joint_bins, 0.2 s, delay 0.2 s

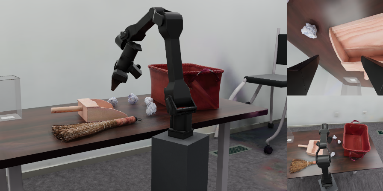R joints -21 102 78 -43 -17 121, 407 -100 120, 45 14 -88, -62 76 -20, 75. Camera -568 901 338, 62 -76 -19, -78 -63 0

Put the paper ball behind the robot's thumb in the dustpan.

121 153 155 122 128 138 222
